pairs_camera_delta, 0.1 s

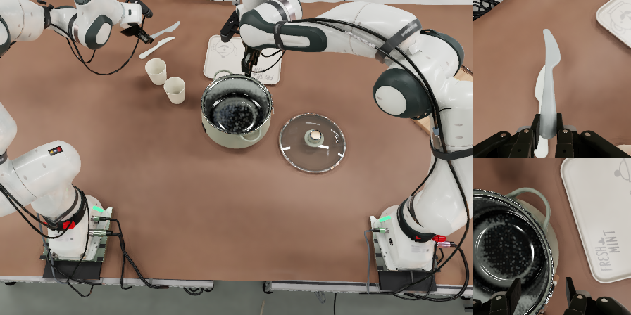R 50 -304 1232, -5 49 87, 41 -79 46, 56. L -342 -462 1395, 32 6 95, 69 68 -27, 22. Camera 1180, 2 -41 -91

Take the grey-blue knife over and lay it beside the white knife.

R: rotation rx=+0.0 ry=+0.1 rz=+0.0 grip=-1 | L: position x=-33 y=-10 z=+18 rotation rx=+0.1 ry=+1.9 rz=-0.7 grip=-22
